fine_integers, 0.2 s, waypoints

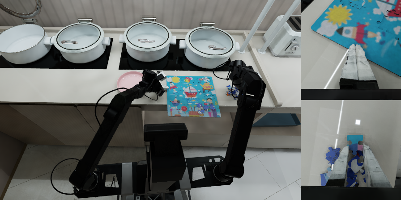R 429 -562 33, 4 -66 -75, -100 -5 0, 26. L 490 -101 14, 36 -79 -50, -91 -41 -1, 0. Camera -113 44 809, 54 -4 -84, -6 -100 0
42920,-56234,3258,18534,-17607,7037,2585,49026,-10141,1450,19602,-12725,11395,0

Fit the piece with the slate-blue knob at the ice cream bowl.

42854,-55188,3433,19497,-16763,7415,1934,49044,-10143,1449,19590,-12722,11414,0
